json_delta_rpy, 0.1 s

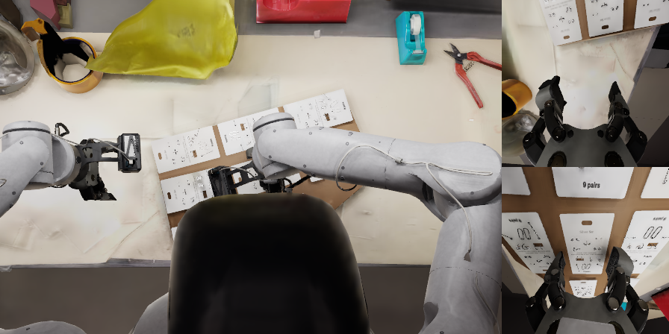R 348 -27 37, -2 8 -100, 96 28 0, 80. L 331 278 114, 5 -32 -95, -99 -10 -2, 83. Camera 118 2 1316, 19 0 -98, 0 -100 0

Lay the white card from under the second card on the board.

{"right": {"position": {"x": 0.7, "y": 0.6, "z": 2.6}, "rotation": {"roll": 0.1, "pitch": -0.1, "yaw": 0.0}, "grip": 0.67}, "left": {"grip": 0.70}}
